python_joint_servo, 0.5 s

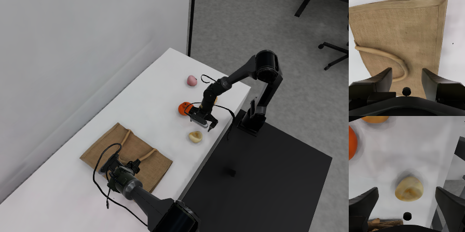R joints 19 97 -35 24 30 -85, 200 -159 86, 0 22 -98, -100 -2 0, 98. L joints -3 86 -47 -15 39 13, 302 258 174, 28 -18 -94, 10 98 -15, 47. Camera 13 324 1021, 30 -41 -86, -81 -59 0
right.servo_j([0.336, 1.688, -0.602, 0.423, 0.519, -1.491])
right.gripper.move(0.098)
left.servo_j([-0.059, 1.496, -0.826, -0.258, 0.676, 0.235])
left.gripper.move(0.047)

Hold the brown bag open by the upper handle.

right.servo_j([0.418, 1.737, -0.608, 0.544, 0.460, -1.521])
right.gripper.move(0.099)
left.servo_j([-0.088, 1.748, -0.970, -0.339, 0.558, 0.300])
left.gripper.move(0.046)
